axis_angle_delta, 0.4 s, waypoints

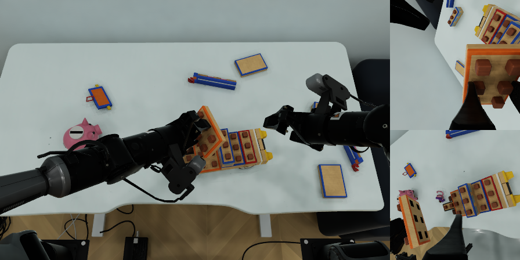R 257 -185 272, 35 46 -82, -14 -83 -53, 74. L 249 -6 268, 46 -65 -60, -32 51 -80, 45. Camera -3 6 854, 40 -1 -92, 0 -100 1

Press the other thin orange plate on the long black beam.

right position: 0.2 -11.9 -6.4; rotation: -0.98 -0.07 0.21 29.5; gripper: 7.4
left position: 0.6 1.7 -8.5; rotation: 0.96 0.11 -0.26 30.4; gripper: 0.0
